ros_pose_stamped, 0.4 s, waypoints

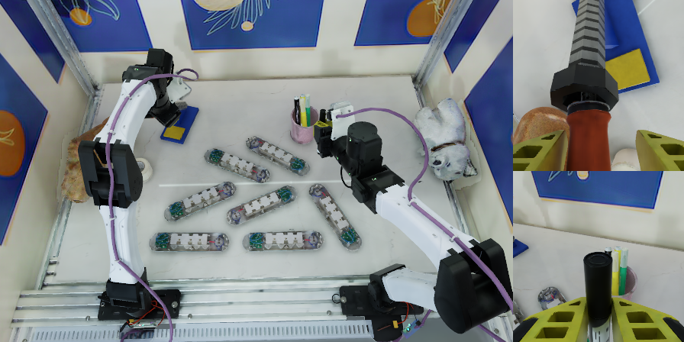R 383 -168 241, 91 31 -29, 32 -95 -2, 14. L 508 275 144, 36 17 -92, -58 -73 -36, 45. Camera -164 -6 956, 50 1 -86, -2 -100 -2
right_pose: {position: {x: 0.3825, y: -0.1681, z: 0.2407}, orientation: {x: -0.793, y: -0.123, z: -0.587, w: 0.105}}
right_gripper: {position: 0.0145}
left_pose: {position: {x: 0.5077, y: 0.2747, z: 0.1439}, orientation: {x: -0.918, y: 0.339, z: -0.143, w: 0.144}}
left_gripper: {position: 0.0449}

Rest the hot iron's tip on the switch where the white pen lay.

right_pose: {position: {x: 0.4201, y: -0.1666, z: 0.2980}, orientation: {x: -0.687, y: -0.098, z: -0.711, w: 0.115}}
right_gripper: {position: 0.0000}
left_pose: {position: {x: 0.5084, y: 0.2763, z: 0.1528}, orientation: {x: -0.918, y: 0.334, z: -0.153, w: 0.149}}
left_gripper: {position: 0.0457}
